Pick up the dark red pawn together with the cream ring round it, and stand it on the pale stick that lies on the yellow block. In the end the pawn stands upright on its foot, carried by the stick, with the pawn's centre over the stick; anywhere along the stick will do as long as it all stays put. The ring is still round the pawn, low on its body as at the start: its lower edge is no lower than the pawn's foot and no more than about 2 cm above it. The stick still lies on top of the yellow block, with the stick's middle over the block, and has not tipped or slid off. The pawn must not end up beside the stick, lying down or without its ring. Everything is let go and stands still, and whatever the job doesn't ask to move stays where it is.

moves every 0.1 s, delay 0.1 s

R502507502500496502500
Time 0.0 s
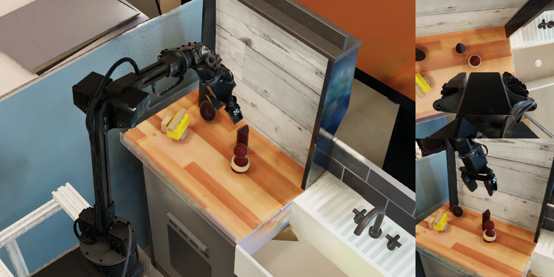C548 R512726474539592504449518584056

R503511505502492504500
R506521506501488507500
R509528507501485509500
R511531506501485510500
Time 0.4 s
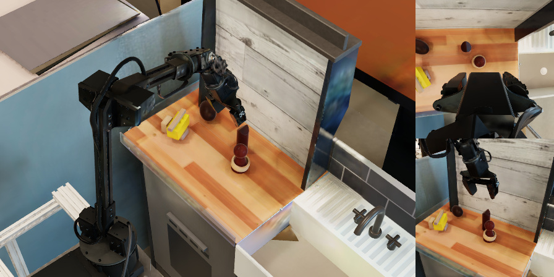C548 R513732476532594509435515575056

R512529505500487509500
R509518503501494505500
R508514504502495504500
R506512506502492504500
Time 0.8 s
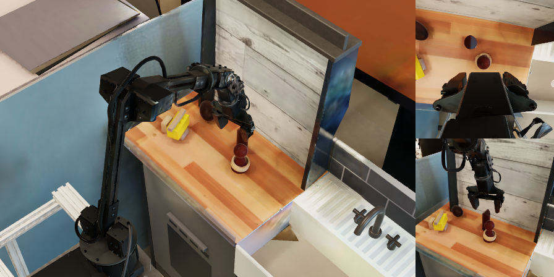C548 R515742477519598512422507562056

R506514505501493504500
R506511504501494504500
R504508504502497502500
R504506503
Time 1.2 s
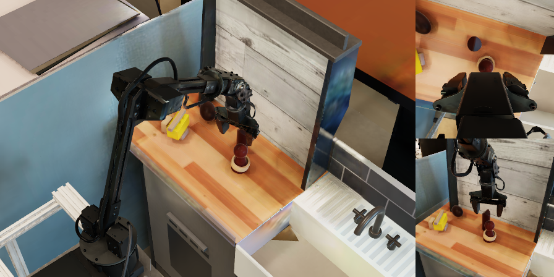C548 R517747478511598513416503553056

R503505504502499501500
R502506504
R503506504
R503505504502499500500
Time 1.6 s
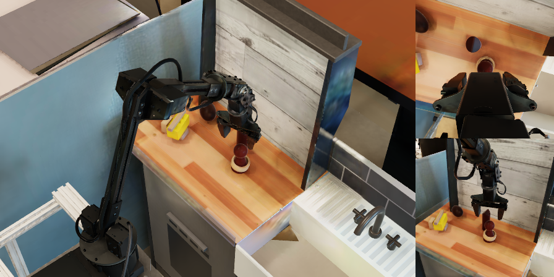C548 R517750478510599513415501552056

R502503504
R502500504
R501499503
R501498504
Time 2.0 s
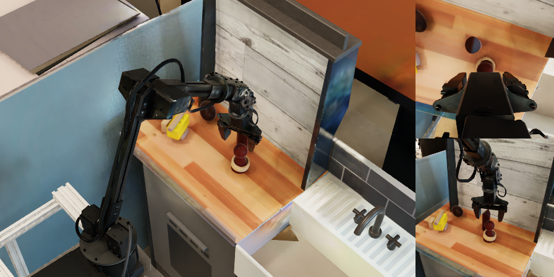C548 R518752478509599513414501551056

R501498504
R501499503
R502498503
hold
hold
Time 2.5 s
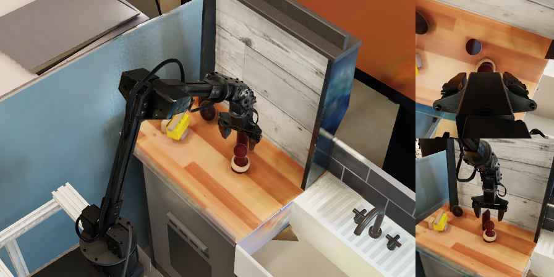C548 R518752479509598515414500552056

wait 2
R500509499
R499517499
R498521497
R498514497
R498512497
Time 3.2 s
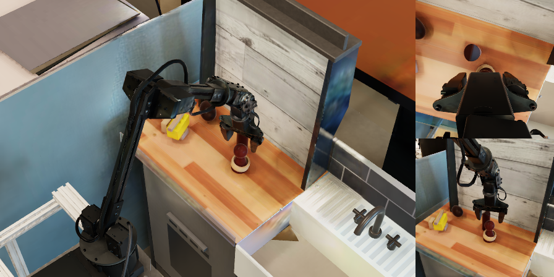C548 R519756480511598517414501551056

R498511498
R498512497
R498511497
R498510497
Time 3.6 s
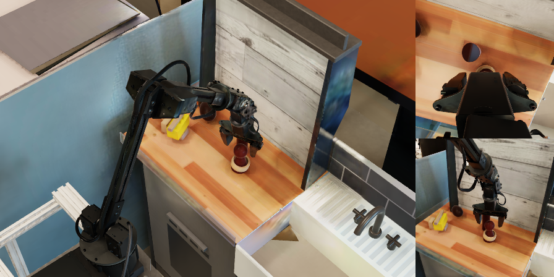C548 R519759480511598517414501551056

R498510497
R498510498
R498508497
R498505497499500501460
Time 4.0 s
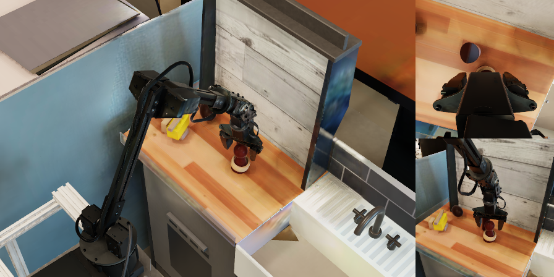C548 R519762480511598517414501551056

R498503497499500501460
R497502498499500501474
R498502498499500501487
R498503497499500501487
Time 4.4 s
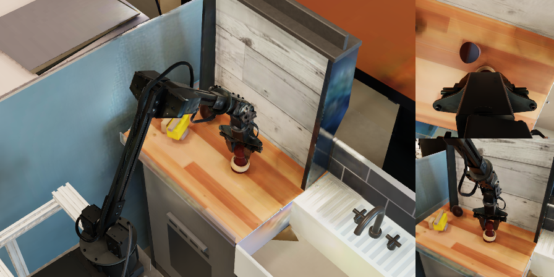C548 R519762480511598517414501551030

R498502498499500501487
R498502498
R498501499
hold
R499501499
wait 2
R496489499
R493478498
R479468503500498499490
R469458512502498497490
R466462520503497497490
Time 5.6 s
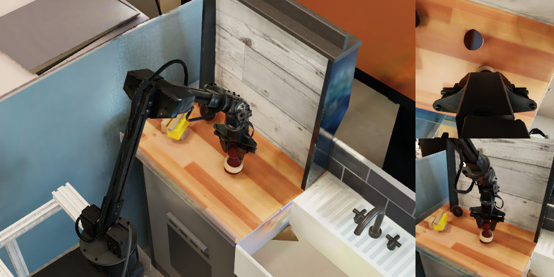C548 R514758478508599514416499554030

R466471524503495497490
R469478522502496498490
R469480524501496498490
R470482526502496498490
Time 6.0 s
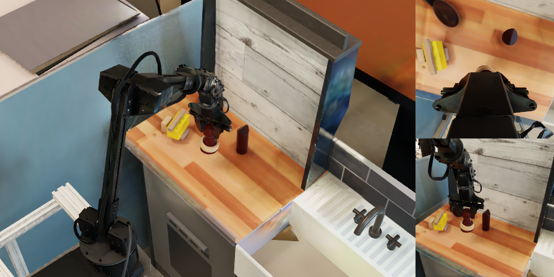C548 R501750484508599514415499552030

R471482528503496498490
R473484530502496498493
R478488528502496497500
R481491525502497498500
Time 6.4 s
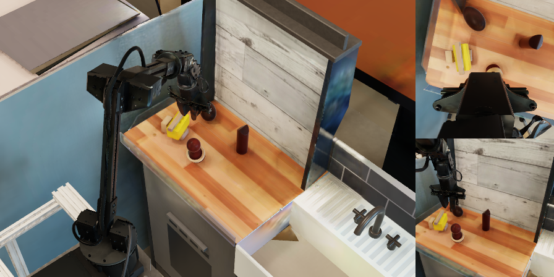C548 R491745493509598516414500550017

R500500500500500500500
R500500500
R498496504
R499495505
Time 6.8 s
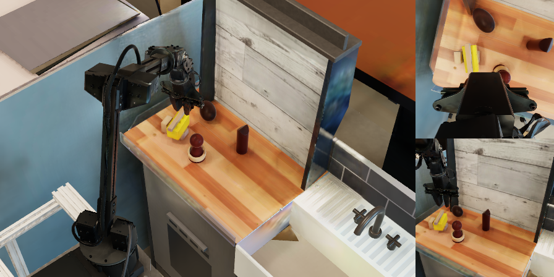C548 R488745495508599514413500550017

R501495504
R505497499500499500539
R511500492499499501539
R514502489499500501525
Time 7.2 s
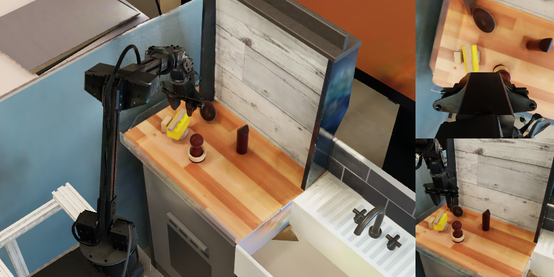C548 R488745495508599514413500548040

R517502488499502501507
R515500489499501501500
R512499492
R509497496
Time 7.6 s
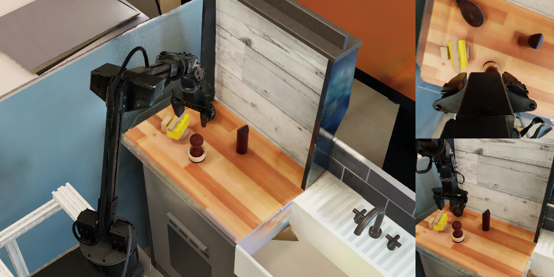C548 R493748490506599510412500548055

R506499499500501500500
R504502501
R504502502
R504504501
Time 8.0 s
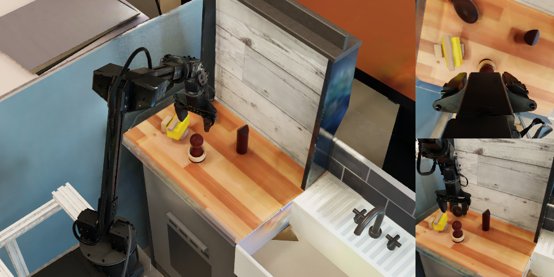C548 R495749488506599509413501549055

R504504501
R503503501
R503500502
R502498503
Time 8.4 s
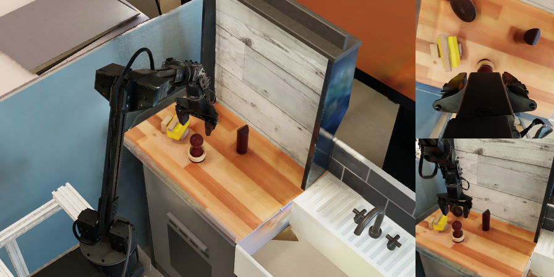C548 R495751488506599509413501549055

R502497503
R502498503
R502498502
R501498502
hold
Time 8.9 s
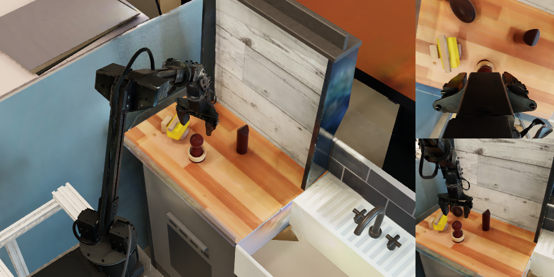C548 R495751488506599509413501549055

hold
R498509499
R495517498
R493519497
R495513497
R496511498
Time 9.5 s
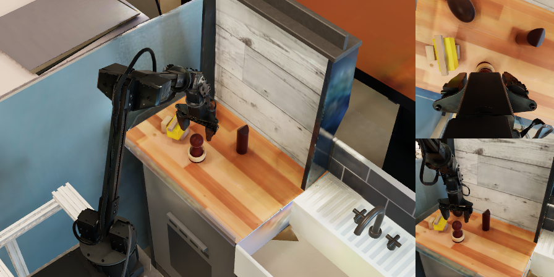C548 R495756488506599511413500549055

R497511499
R498511498
R497510499
R498509500
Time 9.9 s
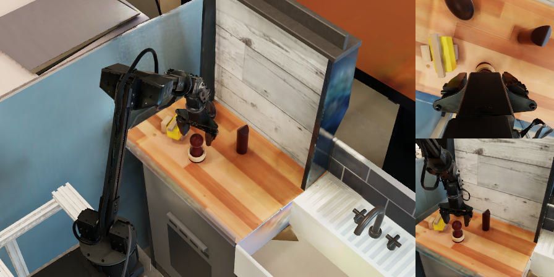C548 R495759488506599511413500549055

R497510499
R497509499
R497507499
R497503500498499501462
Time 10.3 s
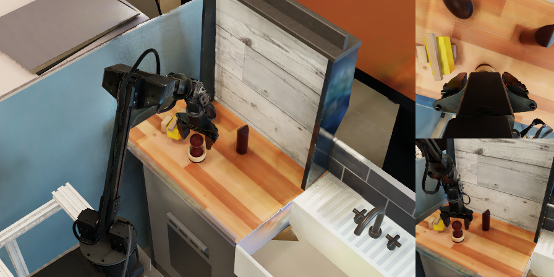C548 R495762488506599511413500549055

R498501500499499500462
R497502499499500500475
R497501499499500500487
R497500500499499500487
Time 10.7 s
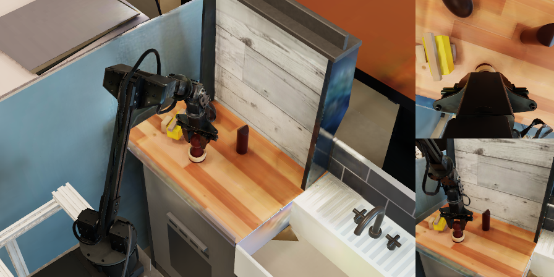C548 R495763487506599510413500549030

R498500500499499500487
R498501501
hold
hold
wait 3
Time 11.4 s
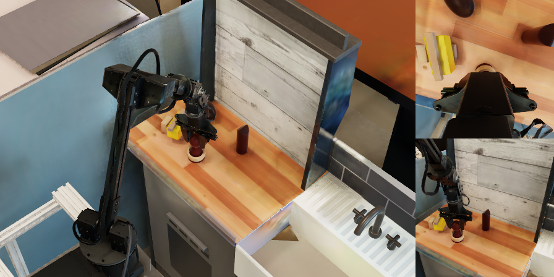C548 R495763488506599510413500549030

hold
R500490500
R501479499500499500490
R499465502501497500490
R499453508503496499490
R494453520504495498490
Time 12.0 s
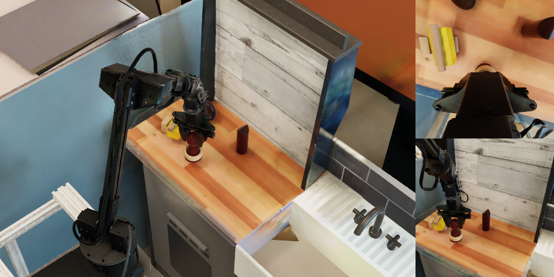C548 R493757486504600505412501547030

R490459531504495498490
R487473532503495499490
R487486526502497499490
R490494519501498499490
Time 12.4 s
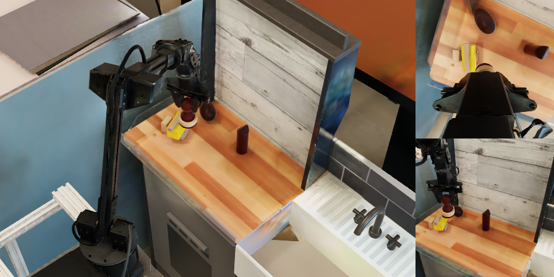C548 R490743497505599511409500542030

R492497514
R496497511
R497500508500499500490
R499502506
